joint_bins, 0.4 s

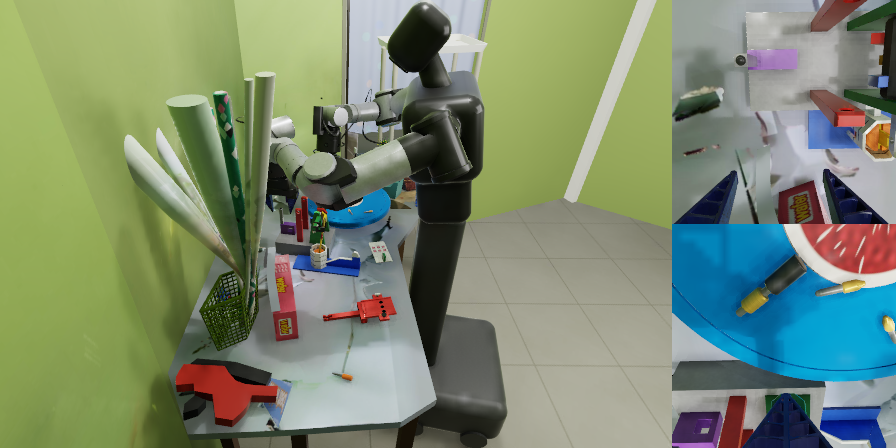R joints -46 -51 38 -105 -74 83 49, 347 -125 134, -1 26 -97, -100 -2 0, 0. L joints -70 39 -42 -78 73 94 131, 446 96 197, 1 -21 -98, -100 -3 0, 57. Camera 58 1124 886, 17 -81 -57, -98 -20 0

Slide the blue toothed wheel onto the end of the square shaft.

127 131 130 127 130 129 131 0 128 128 128 128 128 128 128 144
